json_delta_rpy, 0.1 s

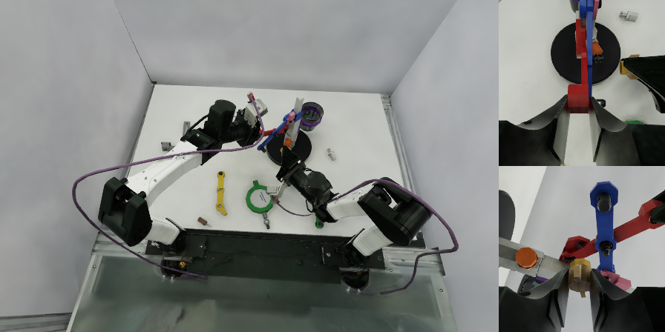R 314 -58 161, 76 65 -10, -18 35 92, 23. L 336 45 233, 56 -70 -43, -78 -62 0, 20. Camera -159 42 930, 47 3 -88, 6 -100 0

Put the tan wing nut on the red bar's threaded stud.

{"right": {"position": {"x": 2.0, "y": 1.5, "z": 0.5}, "grip": 0.00}, "left": {"grip": 0.00}}
